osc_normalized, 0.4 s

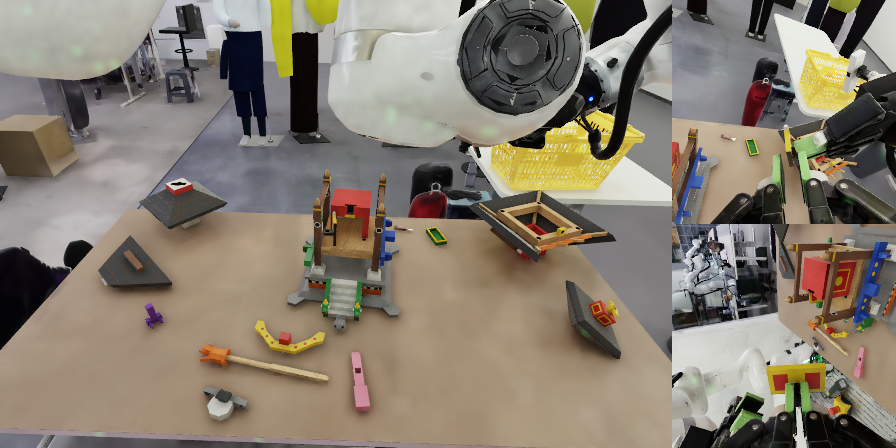R 474 -215 356, -17 86 -48, 9 -47 -88, 7. L 432 -172 392, 87 -26 -42, -4 -88 47, 17. Camera -101 18 577, 82 1 -57, 3 -100 2

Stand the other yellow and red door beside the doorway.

[0.000, 0.000, 0.000, 0.000, 0.000, 0.000, 1.00, 0.123, -0.028, -0.061, -0.002, 0.013, -0.025, 0.60]
